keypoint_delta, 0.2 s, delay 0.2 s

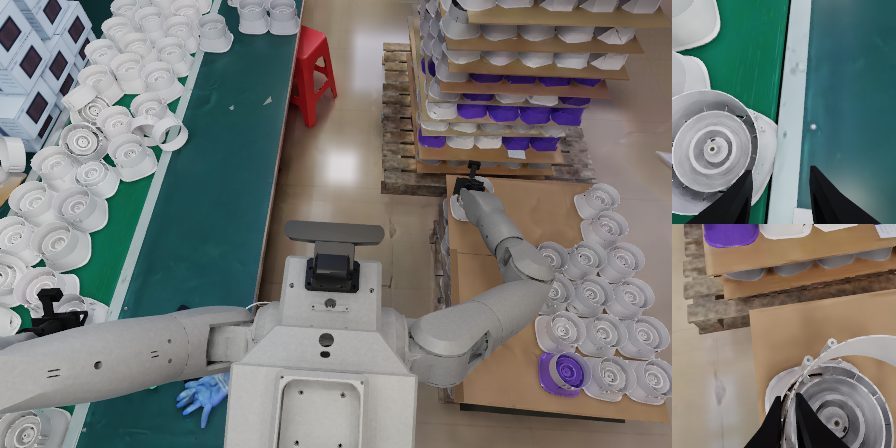R 531 1352 937, 16 71 69, 97 0 -22, 9. L -664 1043 305, -2 77 64, 100 0 3, 35. Camera 1496, 1 87 49, 100 -1 0

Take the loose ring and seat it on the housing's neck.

R499504501511500497493500501 L496501489503499501494500498
